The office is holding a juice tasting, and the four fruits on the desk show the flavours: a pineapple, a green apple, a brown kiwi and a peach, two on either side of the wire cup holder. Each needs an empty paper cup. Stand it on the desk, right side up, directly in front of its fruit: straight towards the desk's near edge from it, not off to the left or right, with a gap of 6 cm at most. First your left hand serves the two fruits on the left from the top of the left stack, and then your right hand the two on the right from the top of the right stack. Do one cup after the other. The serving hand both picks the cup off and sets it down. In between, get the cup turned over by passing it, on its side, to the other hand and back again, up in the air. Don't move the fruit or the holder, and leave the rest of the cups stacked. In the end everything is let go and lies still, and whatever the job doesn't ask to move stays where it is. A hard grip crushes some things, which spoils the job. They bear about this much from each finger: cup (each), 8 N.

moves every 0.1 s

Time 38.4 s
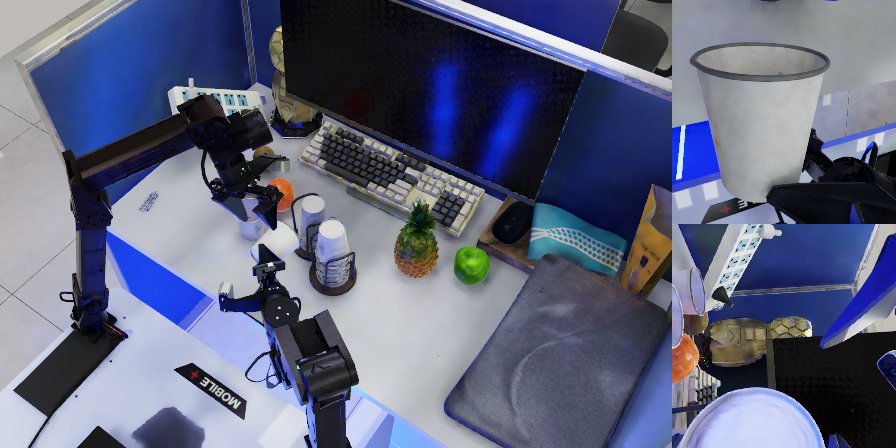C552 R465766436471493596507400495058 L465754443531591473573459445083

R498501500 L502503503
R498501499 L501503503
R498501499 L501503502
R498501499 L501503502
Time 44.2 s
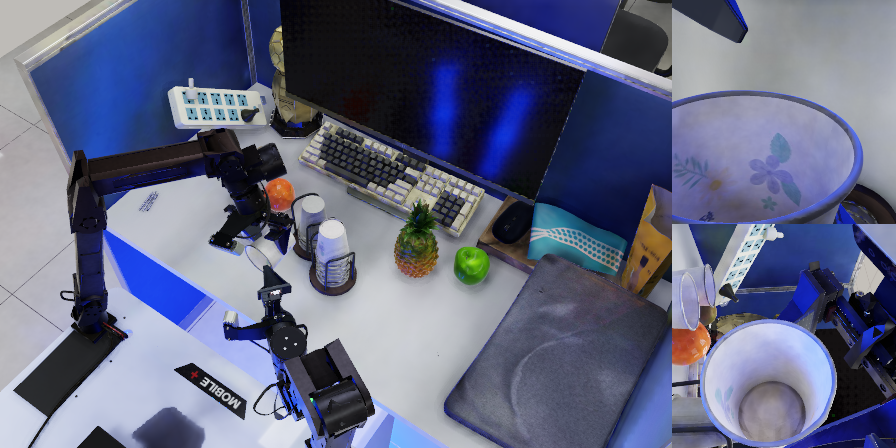C552 R469768422471494595507400495087 L471769439530592474426540554066

R489495526
R489496529
R492497523
R493498516
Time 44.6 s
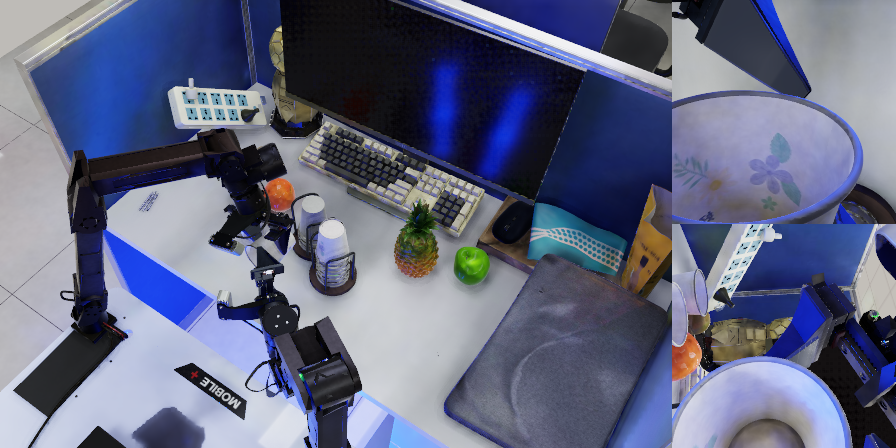C552 R465766432471493595507400495087 L471769439530592474426540554066

R496499508500499500486
R497499503500499500486
R498499501500499500492
hold
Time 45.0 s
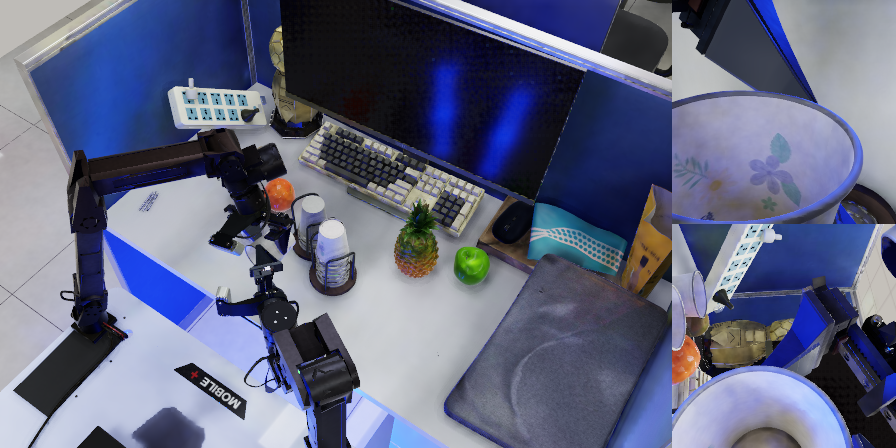C552 R464766434471493595507400495076 L471769439530592474426540554066

L500500500500500500517
L500499500500500500517
L497491503500500500510
L493483505
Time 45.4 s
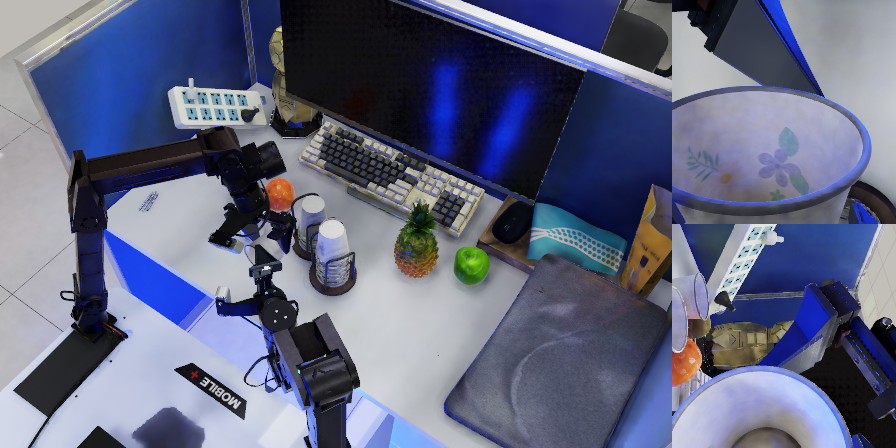C552 R464766434470494595506400496076 L470767440531592474426540554082

L488473507
L484466509
R505499497500502503500 L482473509
R510499494499504507500 L480484508
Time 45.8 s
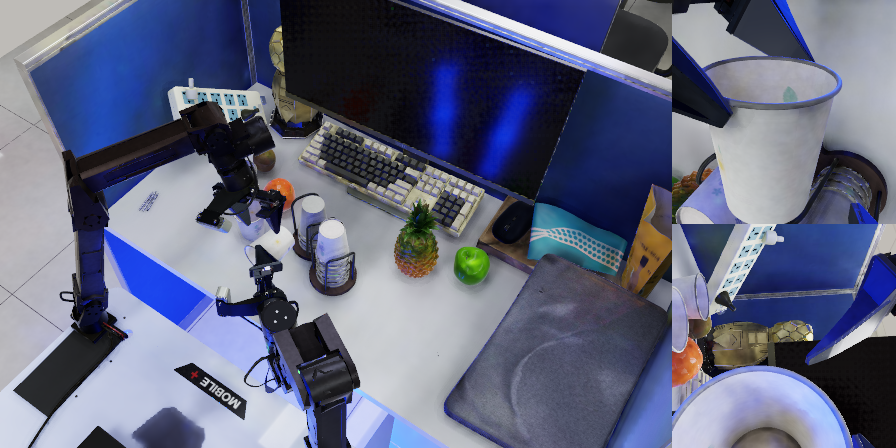C552 R464766434470494595507400496076 L467756443532591475426541554082

R523499485496509515500 L474495511499498502500
R534498478494513522500 L468499514498495502500
R544500473491517529500 L462502517494482505500
R549504470488519533500 L459505518490470509500
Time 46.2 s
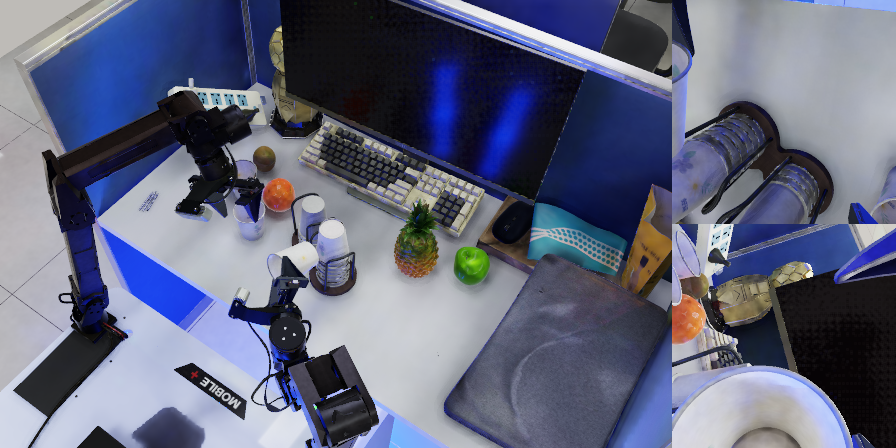C552 R478764425489495599535406499076 L453756449531592474417539540082

R557509476487521535500 L465504515484455513500
R563516483486521535500 L473503511480445515500
R573525497485520535500 L484502506478438516500
R577530507486519535500 L492500502477437517500
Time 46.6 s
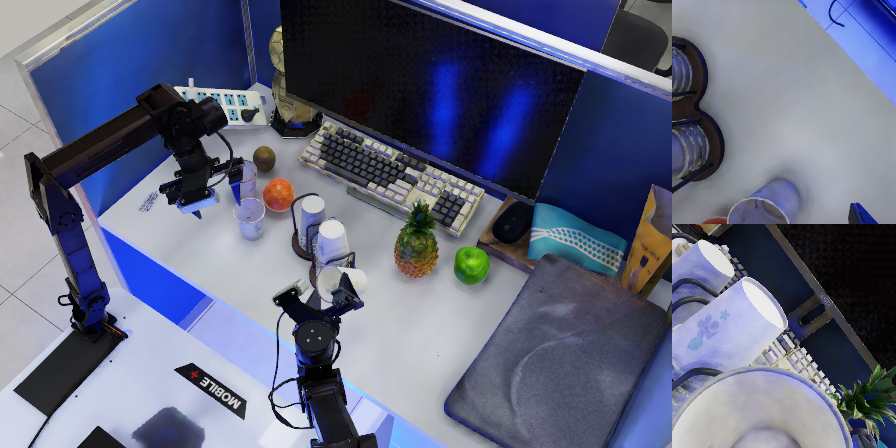C552 R504769421517511598571430496076 L444756454531592475407524471082

R578531515487517536500 L497500500477436518500
R579526519489517536500 L499500499477435518500
R580526520490517536500 L500500499477435518500
R580526520490517536500 L500501500477435518500
